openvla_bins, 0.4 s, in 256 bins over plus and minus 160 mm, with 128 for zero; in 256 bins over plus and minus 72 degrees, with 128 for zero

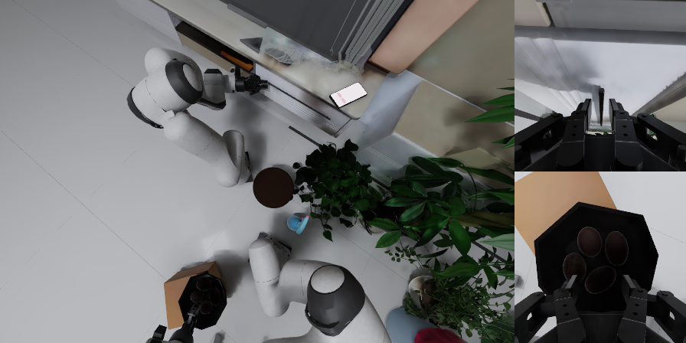R -236 549 605, 1 12 99, 26 -96 11, 50. L 39 -473 859, 100 -1 5, 5 -28 -96, 22. Camera 825, 1 -23 -97

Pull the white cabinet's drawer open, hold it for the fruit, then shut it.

116 134 157 130 125 112 151 133 128 128 128 128 128 66
